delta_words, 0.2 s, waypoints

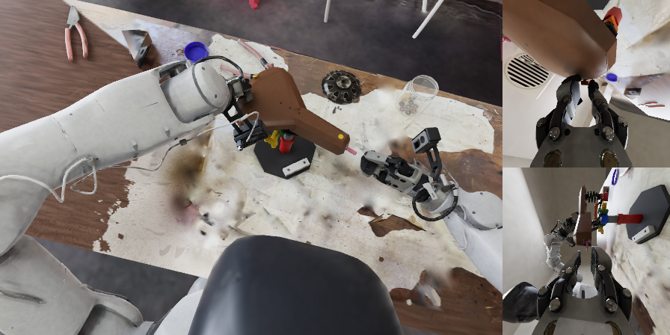R 264 652 247, -83 2 55, 2 100 0, 18. L -28 622 400, 29 80 53, -86 46 -22, 12. Camera 868, 0 95 32, 100 0 0

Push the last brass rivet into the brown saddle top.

R right 0 tipaway 0 open 1 L down 1 open 15
